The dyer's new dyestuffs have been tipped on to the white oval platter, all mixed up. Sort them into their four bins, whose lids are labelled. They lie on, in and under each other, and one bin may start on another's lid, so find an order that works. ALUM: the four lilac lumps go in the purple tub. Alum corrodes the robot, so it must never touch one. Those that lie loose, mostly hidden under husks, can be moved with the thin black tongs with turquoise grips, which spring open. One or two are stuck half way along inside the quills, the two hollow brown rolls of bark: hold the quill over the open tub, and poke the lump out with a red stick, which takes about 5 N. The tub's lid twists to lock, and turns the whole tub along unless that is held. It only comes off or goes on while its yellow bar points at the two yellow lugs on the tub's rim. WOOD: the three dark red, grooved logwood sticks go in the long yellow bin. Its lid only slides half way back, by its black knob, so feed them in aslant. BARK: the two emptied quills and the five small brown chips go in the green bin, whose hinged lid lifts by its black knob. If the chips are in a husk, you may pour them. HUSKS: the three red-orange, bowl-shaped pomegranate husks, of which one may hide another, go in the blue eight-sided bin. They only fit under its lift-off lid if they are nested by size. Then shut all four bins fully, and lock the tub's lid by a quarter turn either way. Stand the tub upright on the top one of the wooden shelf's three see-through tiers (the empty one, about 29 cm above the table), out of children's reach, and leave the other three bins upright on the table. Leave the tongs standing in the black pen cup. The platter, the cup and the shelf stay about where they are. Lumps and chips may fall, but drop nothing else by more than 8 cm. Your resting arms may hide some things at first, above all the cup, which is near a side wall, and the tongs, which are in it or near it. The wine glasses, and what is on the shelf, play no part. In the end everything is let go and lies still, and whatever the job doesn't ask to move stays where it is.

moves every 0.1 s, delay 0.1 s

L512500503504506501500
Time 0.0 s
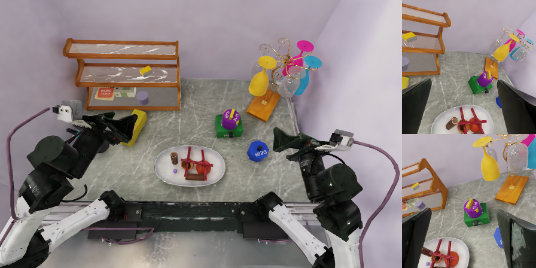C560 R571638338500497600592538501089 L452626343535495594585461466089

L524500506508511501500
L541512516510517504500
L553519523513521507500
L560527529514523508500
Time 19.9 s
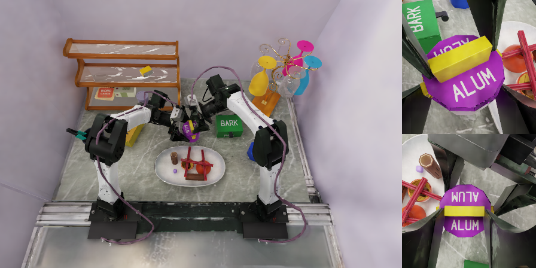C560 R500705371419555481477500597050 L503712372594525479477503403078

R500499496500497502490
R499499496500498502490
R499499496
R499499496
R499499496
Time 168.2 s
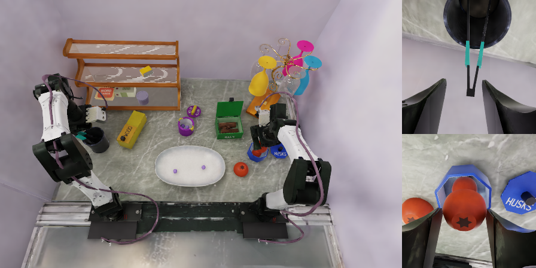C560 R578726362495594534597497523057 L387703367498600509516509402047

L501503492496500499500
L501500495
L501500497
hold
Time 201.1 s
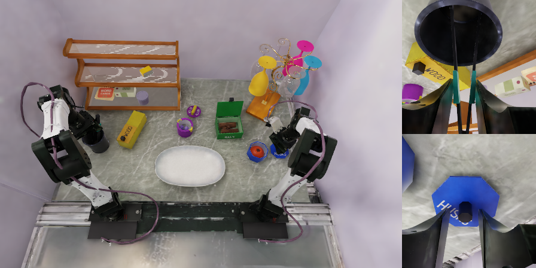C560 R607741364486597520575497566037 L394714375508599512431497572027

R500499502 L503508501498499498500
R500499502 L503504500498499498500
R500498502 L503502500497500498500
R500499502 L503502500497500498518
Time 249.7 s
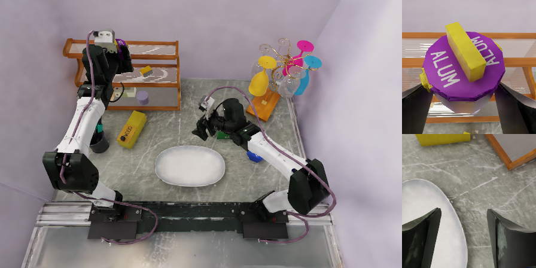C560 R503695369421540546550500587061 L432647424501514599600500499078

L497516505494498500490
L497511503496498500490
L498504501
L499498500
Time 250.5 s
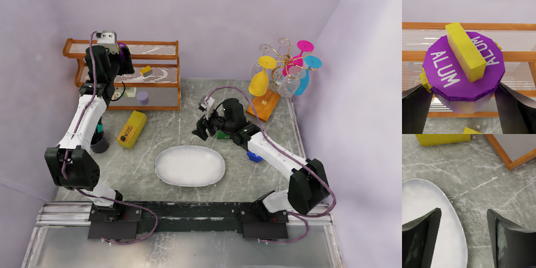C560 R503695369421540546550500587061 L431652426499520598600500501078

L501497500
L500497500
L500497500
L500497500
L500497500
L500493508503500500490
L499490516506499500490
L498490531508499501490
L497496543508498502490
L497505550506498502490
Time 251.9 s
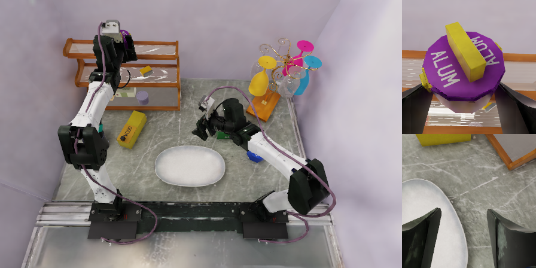C560 R503695369421540546550500587061 L431653446497511599600500503078

L499514525497501502490
L499516517496501501490
L499520512494501501490
L499524507493501501490
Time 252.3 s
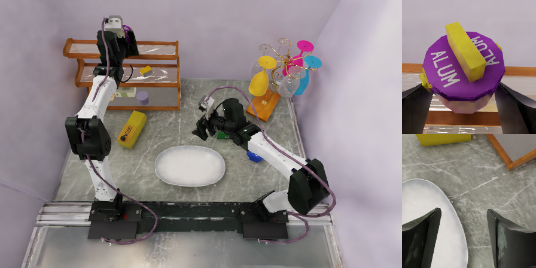C560 R503695369421540546550500587061 L431654454497509600600500503078

L499524504493501501490
L499520501494501501490
L499516500495501501490
L499515500495501501490
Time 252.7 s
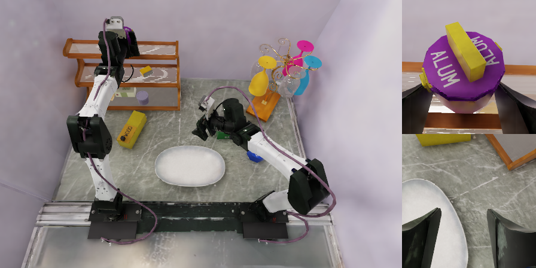C560 R503695369421540546550500587061 L431656455497511599600500503078

L499515500495501501490
L499515500495501501490
L499514500496501501490
L499512500497501501490
L499509500
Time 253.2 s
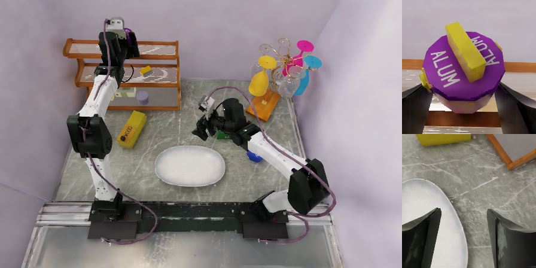C560 R503695369421540546550500587061 L431658455497513599600500503078

L499507500
L499506500
L499506500
L500506500
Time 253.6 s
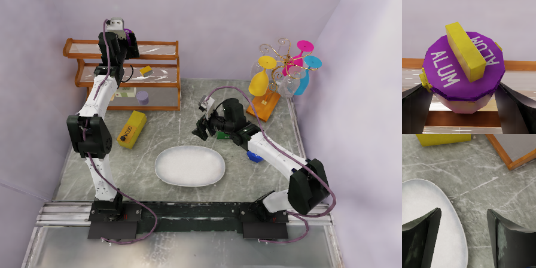C560 R503695369421540546550500587061 L431658455498514599600500502078

L500505500
L500502500
hold
hold
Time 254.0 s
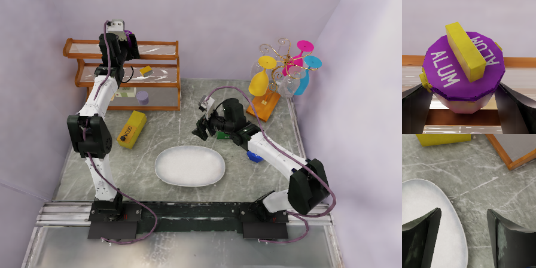C560 R503695369421540546550500587061 L431660455498516599600501502078

L500498500
hold
L500498500
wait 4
R500500499500500500528 L500498500500500500514
R500499500500501500528 L500498501500500500512
R500499500500501500520 L500498501500500500512
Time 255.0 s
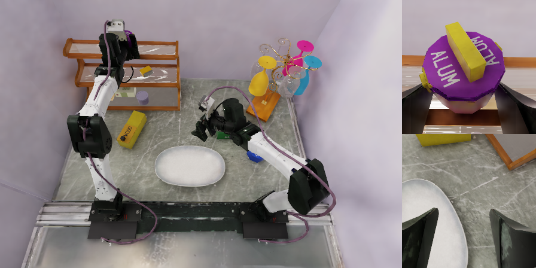C560 R503695369421540546550500587078 L431660455498515599600501502083

R501499500
L500499495499500500500
L500497491
L500494479500499500500
L501492468
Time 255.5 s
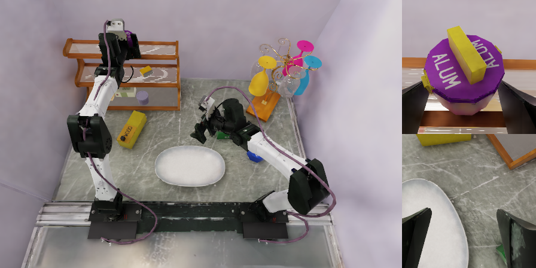C560 R503696369421540546550501587089 L431660455498514599600501502089

L501487455499499500500
L501476450501499500500
L501472444500499500500
L502476440498499500500
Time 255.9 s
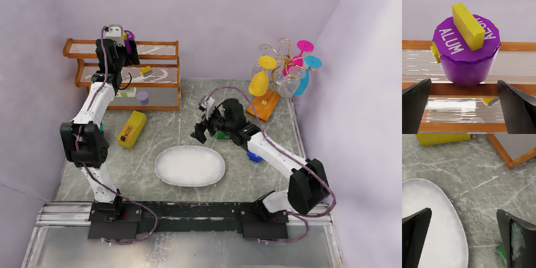C560 R503696369421540546551500586089 L431658444498516599600501502089

L502481451498499500500
L502488463498499500500
L501500480497499500500
L502513490494499500500
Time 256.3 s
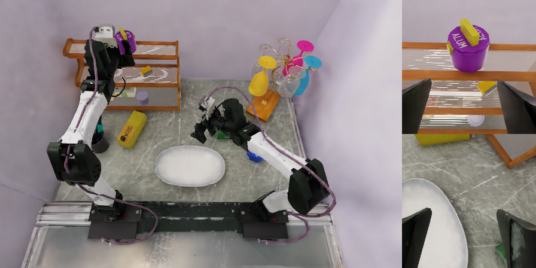C560 R503696369421540546551500586089 L430646430498510600600500502089

L502519494493499500500
L502517495493499500500
L501516495494499500500
L501516495494499500500
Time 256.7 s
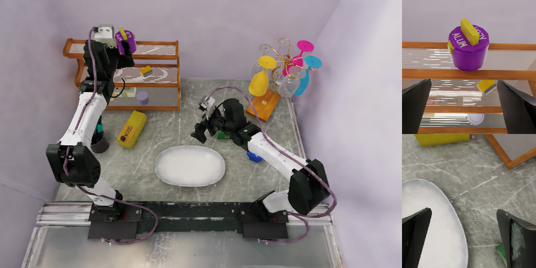C560 R503695369421540547551500586089 L430646429498510599600501502089

L501514495495499500500
L502509496497499500500
L501501497
L500496498
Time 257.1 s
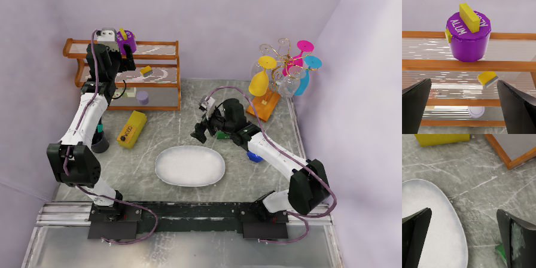C560 R503695369421540547551500586089 L431651429498516599600501502089

L499494498
L500494498
L500495499
L500497500
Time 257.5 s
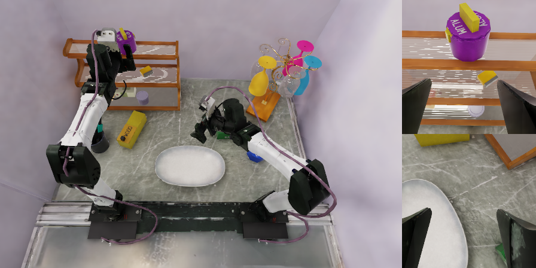C560 R503695369421540547551500586089 L431650428497515599600501503089

hold
hold
hold
hold
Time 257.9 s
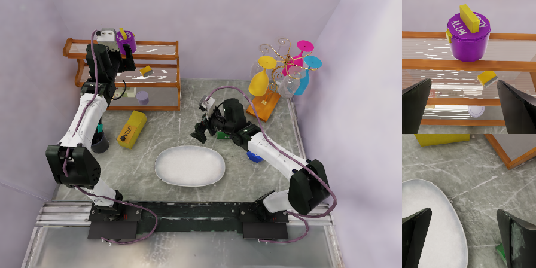C560 R503695369421540547551500586089 L431650428497515599600501503089

hold
hold
hold
hold
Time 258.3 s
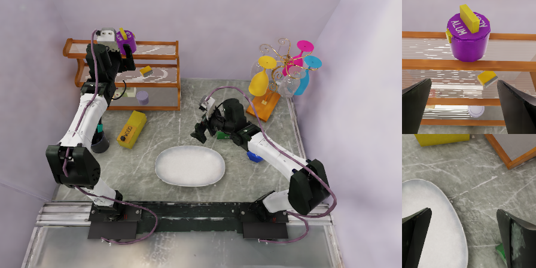C560 R503695369421540547551500586089 L431650428497515599600501503089

hold
hold
hold
hold
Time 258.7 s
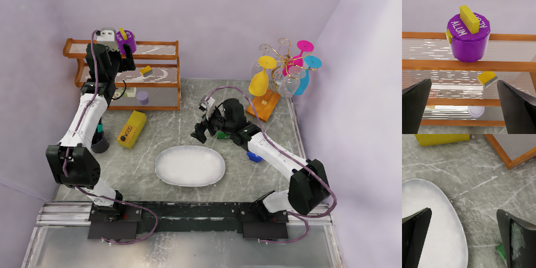C560 R503695369421540547551500586089 L431649428497515599600501503089

done
